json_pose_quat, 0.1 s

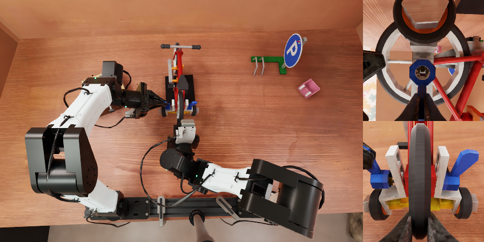R 282 38 112, 96 8 -25, 4 -99 -14, 15. L 336 94 149, 5 -89 -46, 100 5 0, 6. Camera 60 23 786, 32 2 -95, -1 -100 -2
{"right": {"position": [0.282, 0.038, 0.112], "rotation": [0.069, -0.791, 0.025, -0.608], "gripper": 0.015}, "left": {"position": [0.336, 0.094, 0.149], "rotation": [0.377, 0.588, 0.620, -0.358], "gripper": 0.006}}

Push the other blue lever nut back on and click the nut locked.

{"right": {"gripper": 0.008}, "left": {"position": [0.336, 0.094, 0.146], "rotation": [0.376, 0.587, 0.622, -0.357], "gripper": 0.000}}
